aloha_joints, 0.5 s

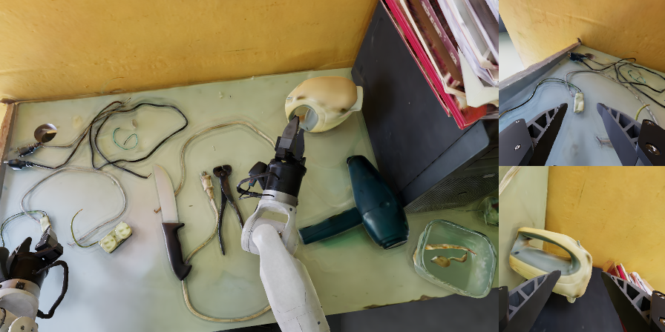R joints -96 -93 66 -90 -113 38 -4, 500 -100 145, 97 -18 16, -10 31 95, 68. L joints 151 -77 -124 -126 -53 16 9, 230 455 48, 77 31 -56, 50 -84 21, 49. Camera 112 -20 799, 40 4 -91, 9 -100 0
[2.630, -1.349, -2.157, -2.207, -0.931, 0.285, 0.159, 0.60, -1.675, -1.623, 1.152, -1.571, -1.971, 0.659, -0.074, 0.83]

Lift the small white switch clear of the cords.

[2.550, -1.312, -2.107, -2.105, -0.906, 0.260, 0.158, 0.44, -1.675, -1.623, 1.151, -1.571, -1.971, 0.659, -0.074, 0.83]
